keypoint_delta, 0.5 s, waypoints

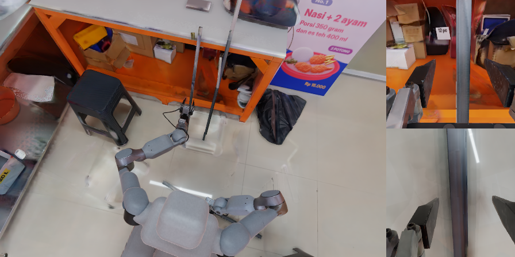R 216 1727 123, -6 100 3, 47 0 88, 61. L 36 1327 802, 22 6 97, 98 0 -22, 55. Camera 1787, 4 91 40, 100 -5 0

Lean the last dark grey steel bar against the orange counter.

R500500500502500504498500496 L410507404519524493481524503
